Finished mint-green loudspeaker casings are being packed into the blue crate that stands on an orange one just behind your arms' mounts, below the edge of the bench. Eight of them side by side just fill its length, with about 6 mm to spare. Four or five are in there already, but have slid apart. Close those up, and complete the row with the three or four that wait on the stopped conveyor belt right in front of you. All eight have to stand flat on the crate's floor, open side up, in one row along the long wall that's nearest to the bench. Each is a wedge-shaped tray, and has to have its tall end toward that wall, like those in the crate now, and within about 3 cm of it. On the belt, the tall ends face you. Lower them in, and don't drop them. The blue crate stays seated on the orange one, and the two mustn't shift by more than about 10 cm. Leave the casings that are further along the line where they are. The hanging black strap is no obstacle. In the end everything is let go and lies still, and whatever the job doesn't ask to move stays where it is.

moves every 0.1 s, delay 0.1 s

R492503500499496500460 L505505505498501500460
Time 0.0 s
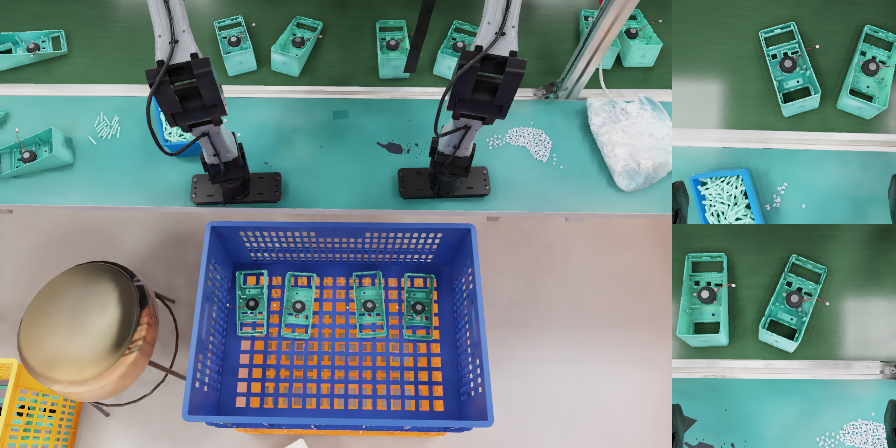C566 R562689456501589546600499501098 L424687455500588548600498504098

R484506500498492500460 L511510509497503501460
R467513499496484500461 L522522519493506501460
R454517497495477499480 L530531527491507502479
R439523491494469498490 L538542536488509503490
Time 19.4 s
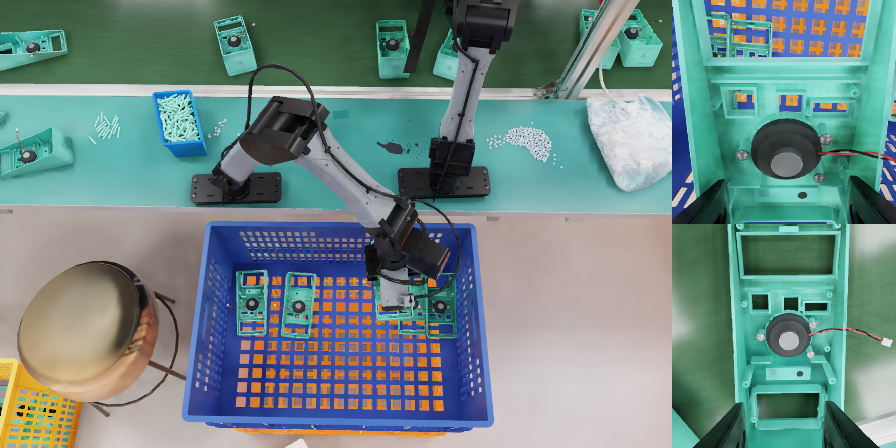C566 R566745482502600505593500462039 L521769336505600499400505493058

L480601511507507508511
L478594514507505508511
L476588515506504508511
L476574516506503507511
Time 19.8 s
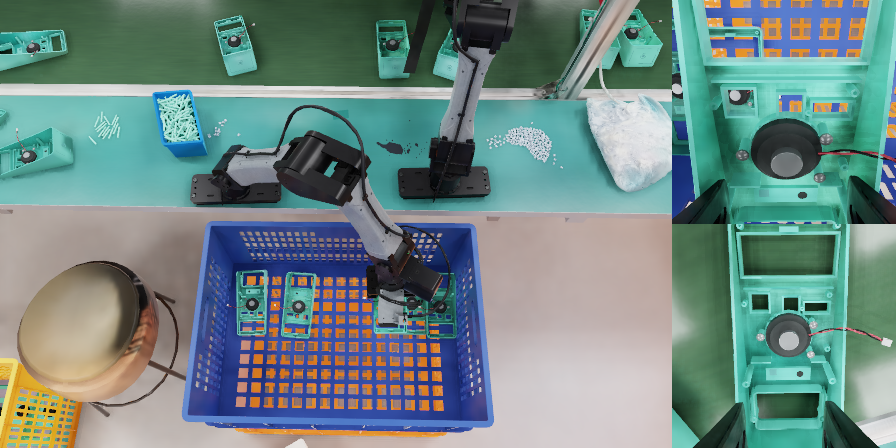C566 R566745482502600505593500462039 L522799336504600500400504499058

L478563515505502506511
L483546513504501505511
L486535511503501504511
L490522508503501503511
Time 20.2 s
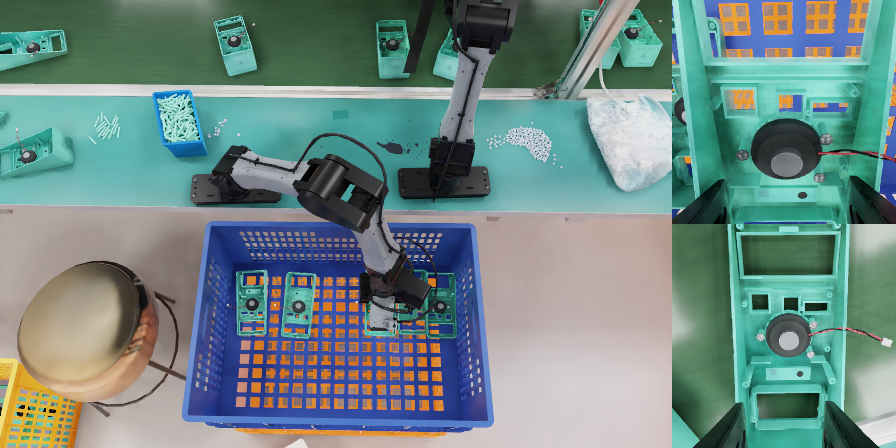C566 R566745482502600505593500462039 L518816339501600503400501501058

L492515506503501503511
L491512506503500503511
L490512507503500503511
L487512509503500504511
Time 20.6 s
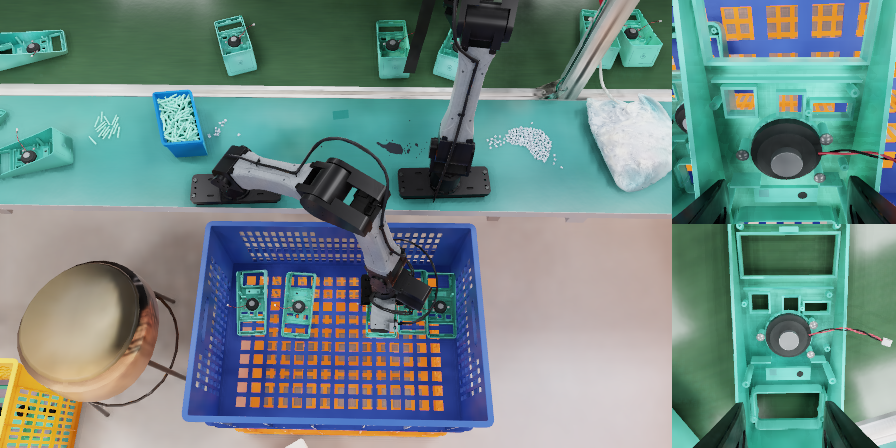C566 R566745482502600505593500462039 L519818338502600502400502501058

L487512509503500504511
L489510508503500503511
L492507506502500502511
L494503504501500501511
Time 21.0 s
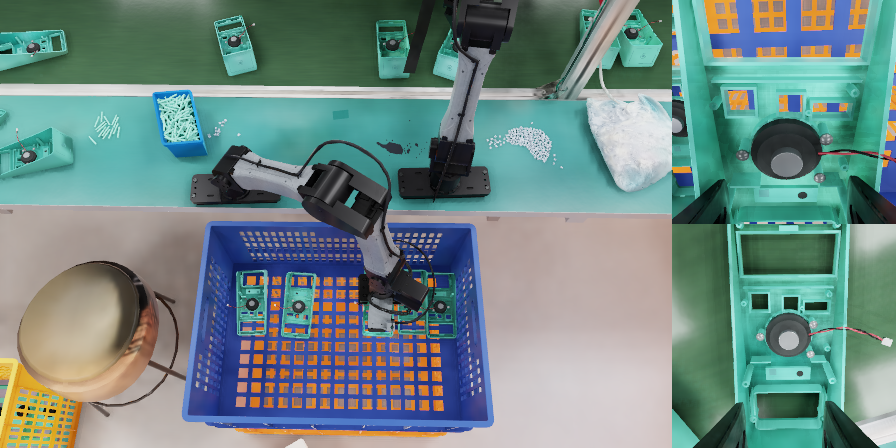C566 R566745482502600505593500462039 L517820339500600504400500501058

L495502503501500501511
L495501503501500501511
L496501502500500501511
L497501502500500501511
L498500500500500501511
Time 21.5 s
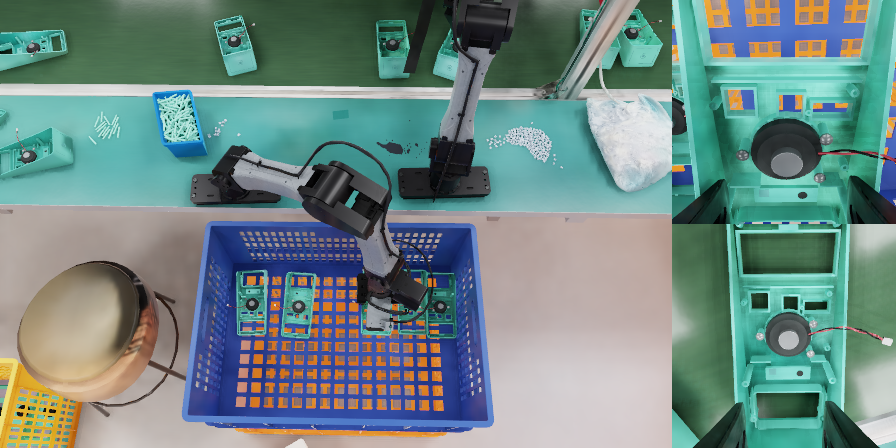C566 R566745482502600505593500462039 L516821340499600505400499501058

L500500500500500500511
L500500500500500500511
R500505500499500500500 L502503504500499500511
R501511499497500501500 L504505508500498499511
R502524498495500502500 L506516510500498499511
R502538497493500502500 L507526512500497499511
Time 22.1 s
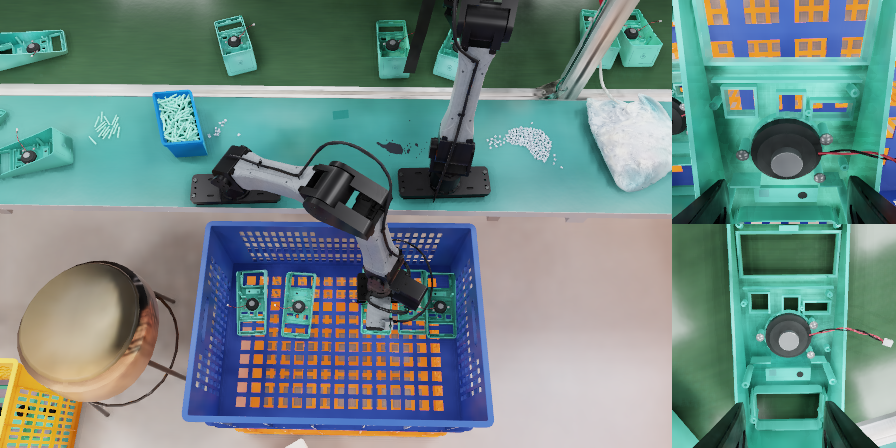C566 R567745482502600505592500462039 L516822341499600505400499501058

R501544495492500503500 L505532510500498500511
R499542494493500503500 L509530504500499499511
R499530496496500502500 L513521498499500497511
R499522496497499502500 L515515495498500496511
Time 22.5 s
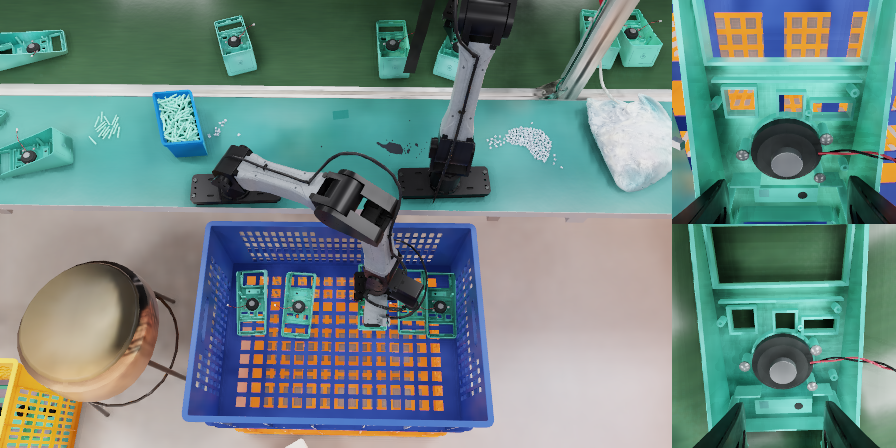C566 R568756482502600501592499461039 L514833345497600507400497499058

R499515496497499502500 L518507495498500497511
R498512497496499502500 L521502496499500497511
R498510498497499502500 L525498498499500497511
R498510498497499502500 L527497500499499498511
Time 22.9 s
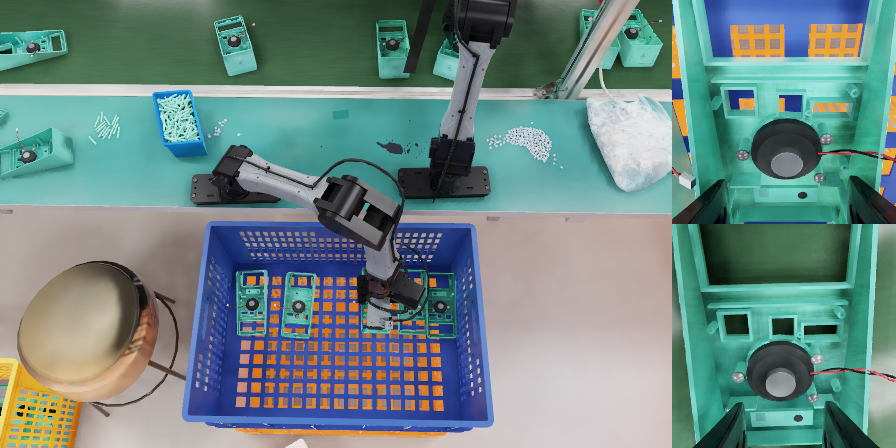C566 R568758481502600501592499461039 L517836344499600506400499499058

R498509498497499502500 L522498501499499499511
R499509498497499501500 L518499501499500499511
R499507499 L512499500500500499511
R499503500 L511499498499500498511
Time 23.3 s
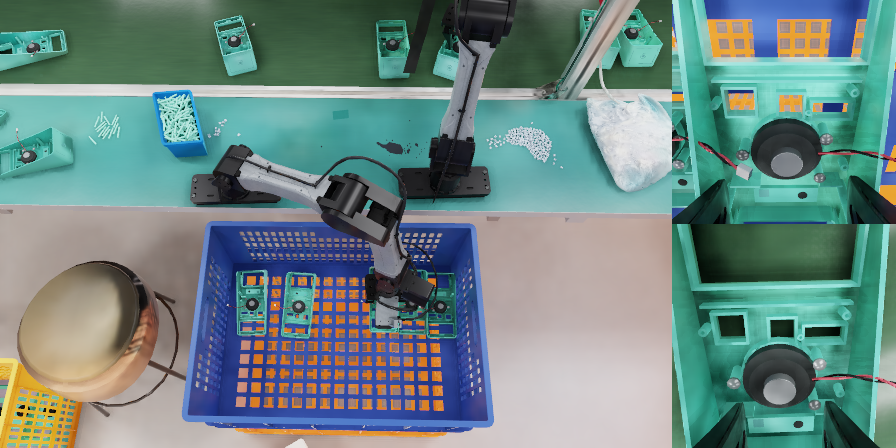C566 R568760481501600499592498461039 L522836345499600505400499498058

R499500501500500501532 L511498498499500498511
R499499501500500501532 L510498498499500498511
R500499501500500500517 L510497498499500498511
R500500501500500500516 L510498498499500498511
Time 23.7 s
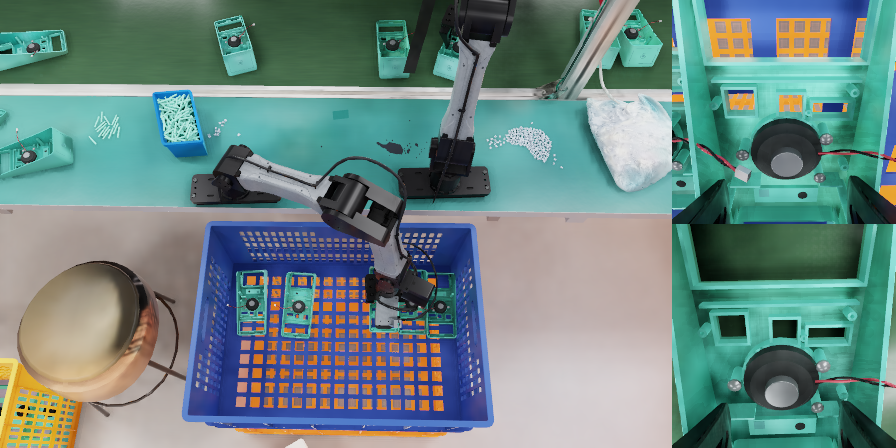C566 R567760481500600498592499462053 L521836345499600506400499498058

R500501501500500500516 L510498498499500498511
R500501501500500500516 L509498498499500498511
R500501501500500500516 L509500498499500498511
R500501501500500500516 L508503498499500498511
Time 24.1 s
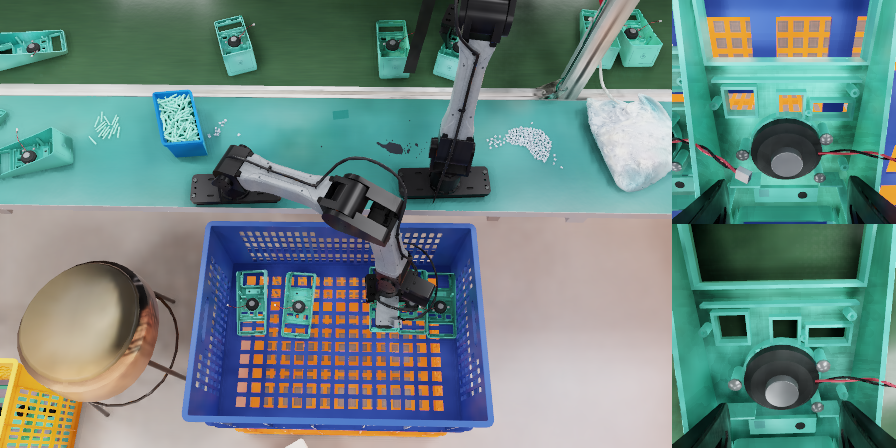C566 R567760481500600498592499462054 L521836345498600506400498498058

R500499501500500500516 L507505498499500498511
R500498500500500500516 L506505498499500498511
R500495500500500500516 L506504497500500497511
R500492500500500500515 L506503497500500497511
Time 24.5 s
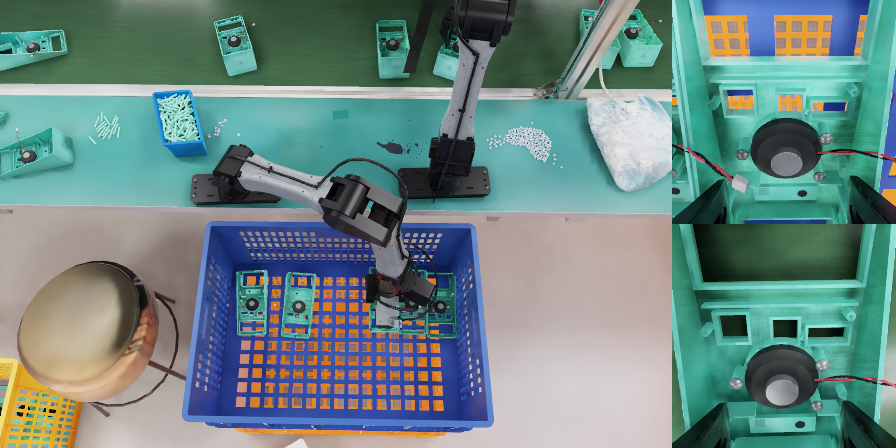C566 R567760481500600498592499462055 L521838345497600505400497498058

R500484500501500500515 L506502497500500497510
R499478500502500499513 L506502497500500497511
R499462498504500498512 L506502497500500497510
R500446499508500497512 L506502497500500497510
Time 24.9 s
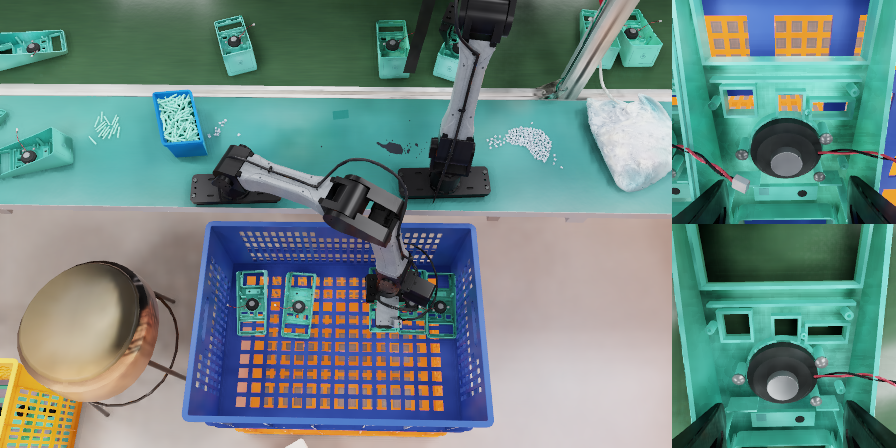C566 R567758479500600495592499462058 L521838345497600505400497498059

R500434502513500496512 L506502497500500497510
R500430503515500496512 L506502497500500497510
R499441501513500496512 L506502497500500497510
R499454499510501496512 L506502497500500497510
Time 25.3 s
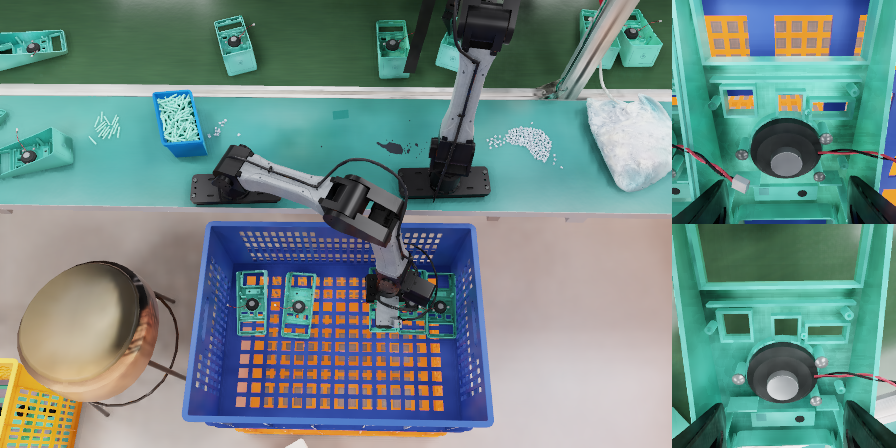C566 R567743477501600501592500462058 L521838345497600505400497498059

R500469500508501497512 L506502497500500497478
R501477502506501497512 L506502497500500497478
R501481503506501497512 L504502498500500498486
R501482503506501497512 L495503501
